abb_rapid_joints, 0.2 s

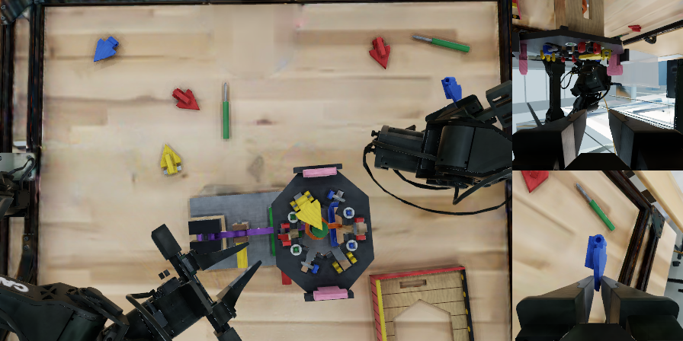R joints -13 86 47 -65 38 -129, 147 -304 97, 56 -33 -76, 34 -75 57, 7. L joints -30 94 64 -3 -60 -28, -76 28 250, 54 -80 -27, 83 55 1, 25. Camera 3 -4 870, 5 3 -100, 0 -100 -3
T_ROB_R: MoveAbsJ [-13.2,86.0,47.4,-65.3,38.3,-129.5], vmax, fine, tool0;
T_ROB_R: g_MoveTo 6.8;
T_ROB_L: MoveAbsJ [-29.9,94.5,64.4,-2.9,-59.8,-28.1], vmax, fine, tool0;
T_ROB_L: g_MoveTo 24.5;

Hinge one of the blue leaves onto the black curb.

T_ROB_R: MoveAbsJ [-13.2,85.0,49.0,-67.8,38.2,-129.2], vmax, fine, tool0;
T_ROB_R: g_MoveTo 0.0;
T_ROB_L: MoveAbsJ [-30.3,93.8,65.0,-4.6,-60.1,-28.7], vmax, fine, tool0;
